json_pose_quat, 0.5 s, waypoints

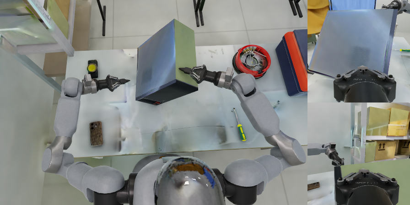R 515 -84 366, 41 90 -16, 91 -42 3, 0. L 532 187 223, 26 -90 -34, -96 -28 1, 0. Camera 65 59 1228, 31 -1 -95, -5 -100 -1
{"right": {"position": [0.515, -0.084, 0.366], "rotation": [0.341, -0.638, -0.419, -0.549], "gripper": 0.000}, "left": {"position": [0.532, 0.187, 0.223], "rotation": [0.348, 0.656, -0.491, 0.456], "gripper": 0.000}}

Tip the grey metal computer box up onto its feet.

{"right": {"position": [0.513, -0.052, 0.357], "rotation": [0.338, -0.656, -0.428, -0.522]}, "left": {"position": [0.529, 0.137, 0.287], "rotation": [0.344, 0.655, -0.493, 0.458]}}
